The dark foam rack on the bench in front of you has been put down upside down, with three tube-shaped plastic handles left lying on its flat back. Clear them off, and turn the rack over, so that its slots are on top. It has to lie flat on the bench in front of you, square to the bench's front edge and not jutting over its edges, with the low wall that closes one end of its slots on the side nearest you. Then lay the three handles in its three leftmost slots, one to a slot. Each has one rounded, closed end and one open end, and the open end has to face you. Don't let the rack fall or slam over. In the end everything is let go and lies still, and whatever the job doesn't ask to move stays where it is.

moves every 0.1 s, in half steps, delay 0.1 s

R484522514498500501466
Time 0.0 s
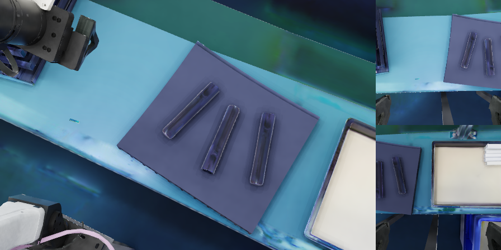C571 R580627272518589541591502458090 L456623330523587544589500454090

R468544527496500502466
R455560537495500502482
R454556540
R461548541501506497500
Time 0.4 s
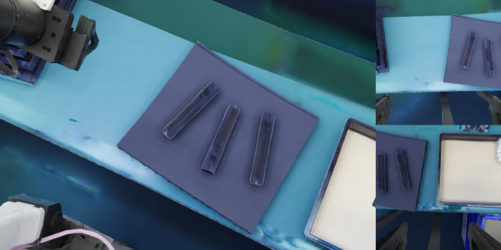C571 R572637276513592537592503462056 L456623330523587544589500454090

R464548542501508497500
R481526530503508497500
R482532532503510497500
R476544535499508498500
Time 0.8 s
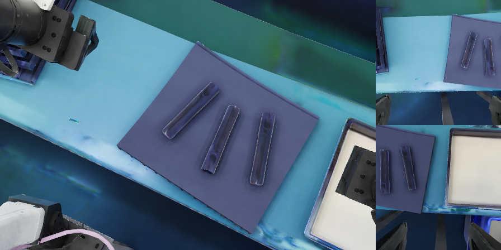C571 R567644281513592537592502461056 L456623330523587544589500454090

R461562541496506500500
R459566545494506501500
R462564548497508499500
R465560549499508498500
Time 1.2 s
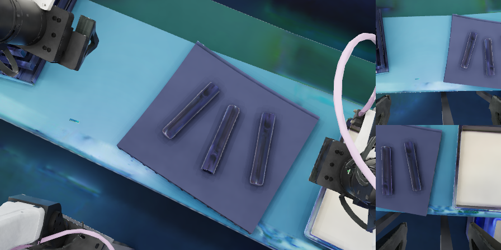C571 R559655287511594532593502462056 L456623330523587544589500454090

R464560547499508498500
R463560549497508499500
R460562548497506499500
R460564548497506499500
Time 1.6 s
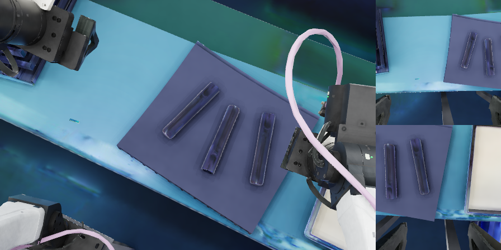C571 R551665294511595530593501462056 L456623330523587544589500454090

R460566544497506499500
R460564544497506499500
R459566545497506499500
R459566545497506499500
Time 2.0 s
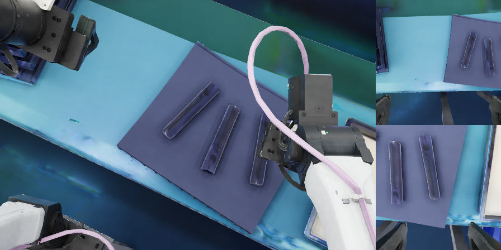C571 R544676300509596526593501462056 L456623330523587544589500454090

R458564547497506499500
R458560549497506499500
R456556554500504500500
R456550559502504499500
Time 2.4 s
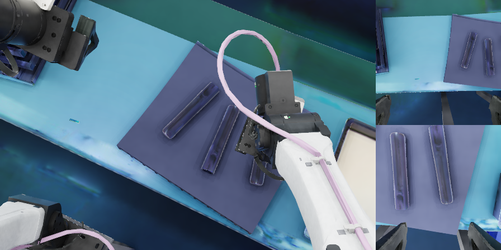C571 R536688305509597521593500462056 L456623330523587544589500454090

R454550560502504499500
R454552558500504500500
R457552552
R471536537500504500500
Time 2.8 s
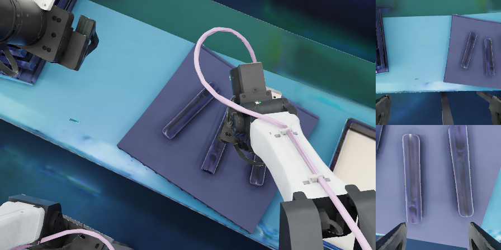C571 R529698313507598520593501462056 L456623330523587544589500454090

R474530531
R478524529499502498500
R476524530
R477526523
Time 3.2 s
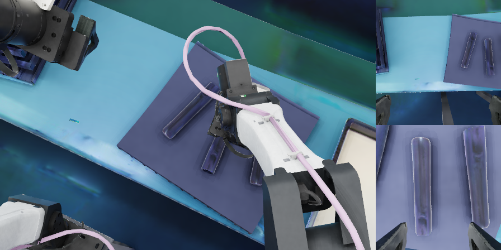C571 R525703317507598520592501462056 L456623330523587544589500454090

R481522517497502499500
R487516515
R487514515
R486514513
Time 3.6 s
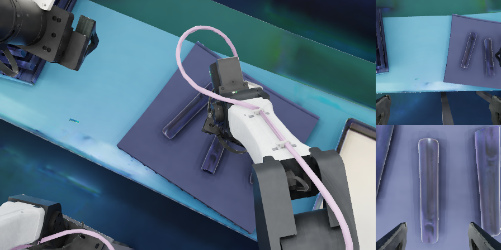C571 R523706319507598519592501462056 L456623330523587544589500454090

R486516513
R485516511497500499500
R491512509
R492506506
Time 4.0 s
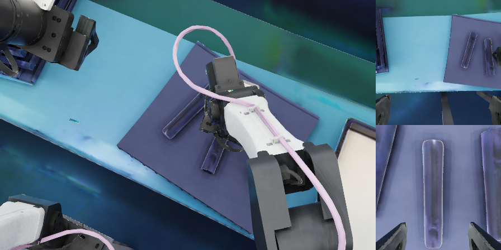C571 R522708320507598519592501462056 L456623330523587544589500454090

R494504505
R493502503
R495504502
R494504501
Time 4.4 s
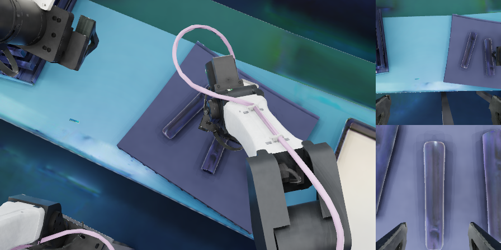C571 R521708321507598519592501462056 L456623330523587544589500454090

R496504500
hold
hold
R503500497
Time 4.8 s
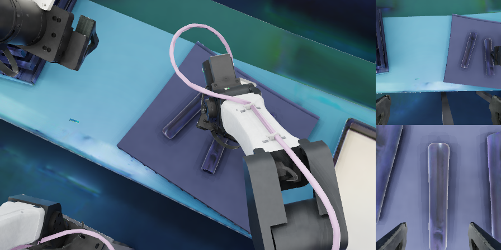C571 R521708322506598519592502462056 L456623330523587544589500454090

R503500497
hold
hold
hold
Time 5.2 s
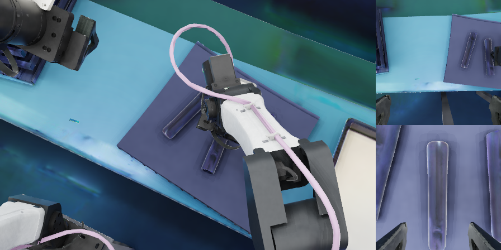C571 R521708321507598518592501461056 L456623330523587544589500454090

hold
R501530502
R497558503499502498500
R497578503
R495570504502504499500
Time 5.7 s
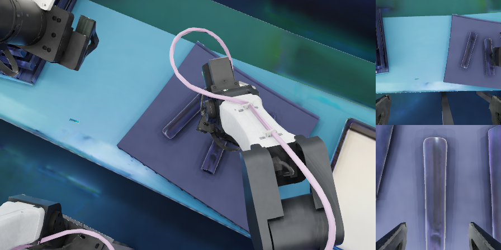C571 R521716320508598516592499461056 L456623330523587544589500454090

R495552509505504502500
R496538511507502501500
R497536508507502501500
R499536503
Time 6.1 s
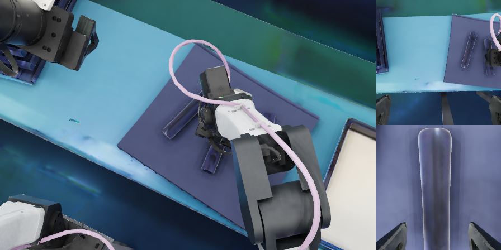C571 R520723322508598517592500460056 L456623330523587544589500454090

R499532498
R500530496
R499528494
R500528491
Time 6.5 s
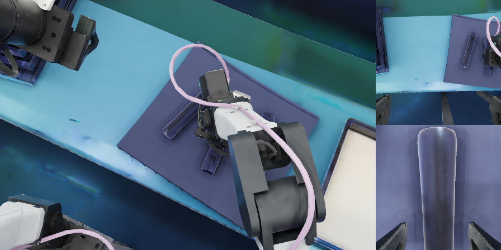C571 R520726322508598518591500459056 L456623330523587544589500454090

R500528491
R502524490
R502518490
R502512490
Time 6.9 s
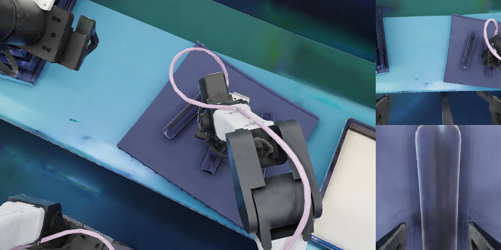C571 R520729322508598518591500459056 L456623330523587544589500454090

R502510490
R501510488
R503510488
R501508488
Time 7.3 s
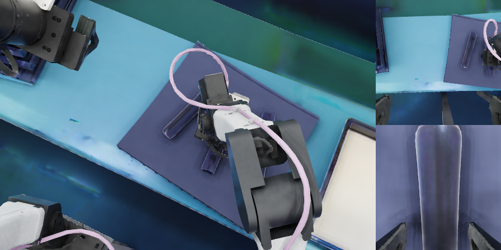C571 R520730322508598518591500459056 L456623330523587544589500454090

R501504493
hold
hold
hold
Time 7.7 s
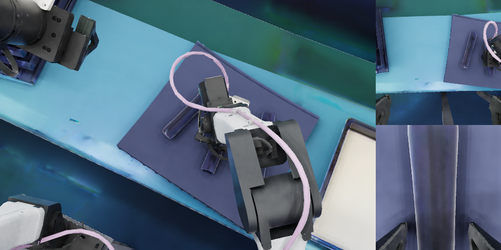C571 R520730321508598518591500459056 L456623330523587544589500454090

R500500500500500500464 L500500500500500500467
R500498500500500500464 L500500500500500500467
R500500500500500500481 L500500500500500500482
R502500499498500501491
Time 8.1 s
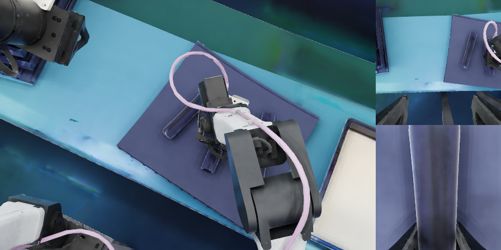C571 R520730321508598519591501459031 L456623330523587544589500454057

R502500499498500501491
R502500499498500501491
R502472499
R502448499
R511422491500502500490
R521398484503504501490
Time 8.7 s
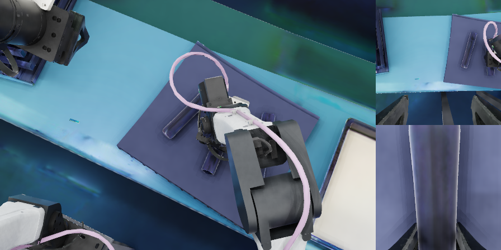C571 R521729319508598515591499460031 L456623330523587544589500454057

R520406491505504502490
R536428482507504501490
R553456467505506502490
R569472448503506501490
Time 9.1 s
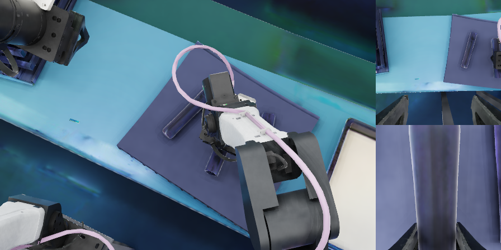C571 R524720314509598515590499457031 L456623330523587544589500454057

R570468456505504502490 L515526504498502501500
R561462471512500503490 L527552507495506504500
R556460479517498503490 L538574512494506505500
R539464494517496503490 L530554513
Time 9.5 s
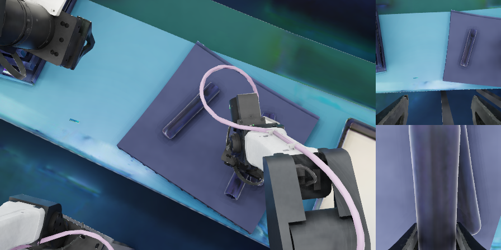C571 R536719302510599511588496453031 L459630329523589539587499451057

R538470492515496504490 L531550521501502502500
R542472486513496505490 L533554525501502502500
R553472472512498503490 L542572525497504503500
R541470484512498503490 L533558520
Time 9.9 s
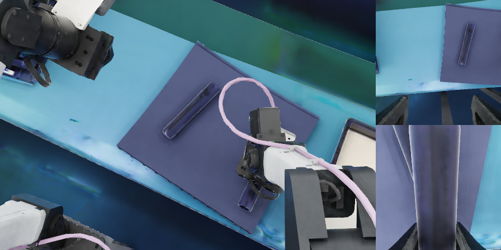C571 R545718293511599511587496451031 L465642330523591535585499448057

R540472487512496503490 L534558522500502504500
R543474483513494505490 L535558524502504504500
R552474470513496505490 L541572523498506505500
R544474480512496503490 L531560521
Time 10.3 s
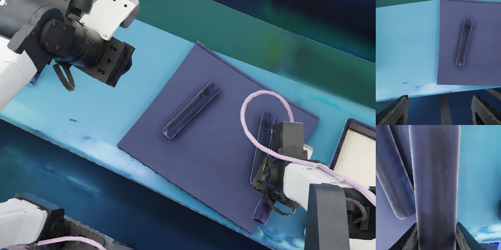C571 R552717287510599512586497450031 L470650332522592532583500445057

R534490492512494503490 L533558520499502503500
R530506498512492503490 L536560521499502503500
R533518490512494503490 L544574520497504503500
R530514493510496502490 L533562516497504503500
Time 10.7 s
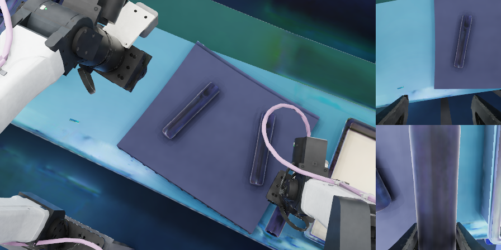C571 R558718282510599513586498449031 L476660334521593529581500442057

R515522504510494502490 L533560516497504503500
R503530516510492502490 L535560519499504503500
R499538518510492502490 L543576518496504506500
R498528516508494503490 L532566512495504504500
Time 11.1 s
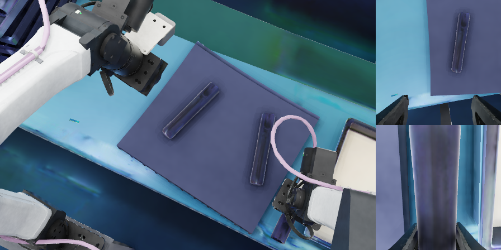C571 R560724280510599513586497450031 L481670336520595526579500439057

R499524518510496502490 L532564512495504504500
R500522520510496502490 L533564516497504503500
R499528518508496503490 L541576514495506504500
R498522514506496504490 L533564510495504504500
